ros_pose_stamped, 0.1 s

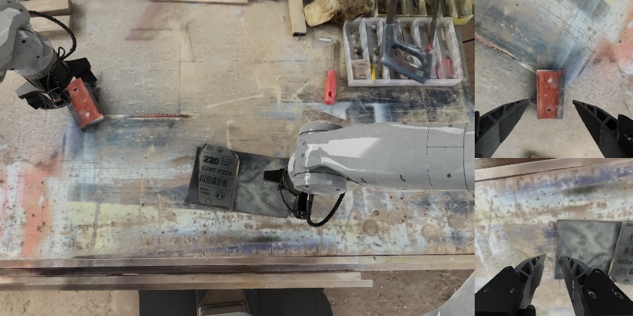R 283 -178 41, 0 -1 -100, 20 98 -1, 28. L 517 301 59, 0 0 -100, -42 91 0, 78. Camera 150 -29 839, 25 -3 -97, -8 -100 2
right_pose: {position: {x: 0.2827, y: -0.1784, z: 0.0407}, orientation: {x: 0.101, y: 0.995, z: -0.003, w: 0.001}}
right_gripper: {position: 0.0284}
left_pose: {position: {x: 0.5173, y: 0.3008, z: 0.0595}, orientation: {x: 0.215, y: -0.977, z: -0.002, w: 0.001}}
left_gripper: {position: 0.0782}

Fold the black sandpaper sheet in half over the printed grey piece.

right_pose: {position: {x: 0.2803, y: -0.1715, z: 0.0337}, orientation: {x: 0.115, y: 0.993, z: 0.001, w: 0.000}}
left_pose: {position: {x: 0.5172, y: 0.3007, z: 0.0595}, orientation: {x: 0.215, y: -0.977, z: -0.002, w: 0.000}}
left_gripper: {position: 0.0785}
